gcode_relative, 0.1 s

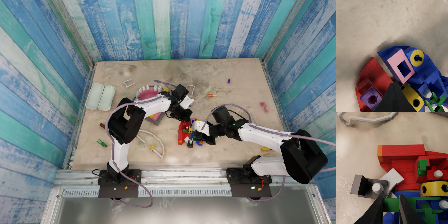R 177 -64 62, 5 72 -69, 100 -7 0, 17. L 283 -33 45, -2 -51 -86, -56 -71 43, 0. Camera -176 59 924, 50 1 -86, -1 -100 -2

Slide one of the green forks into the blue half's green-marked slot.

T1 G91 G1 X1.8 Y-0.1 Z0.0 A0.0 B0.0 C0.0 S2.6
T2 G91 G1 X0.4 Y0.0 Z0.0 A0.0 B0.0 C0.0 S0.5
